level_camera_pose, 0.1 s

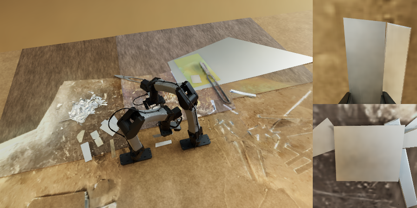R -11 1052 767, 0 100 1, 92 0 38, 98. L 56 1071 566, -2 100 0, 25 0 -97, 23. Camera 1130, 0 80 60, 100 0 0
R497763442500600501592500538098 L514768392498600500525500403023

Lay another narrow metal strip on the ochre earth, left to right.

R499771440504600501593496536098 L514768392498600500525500403018
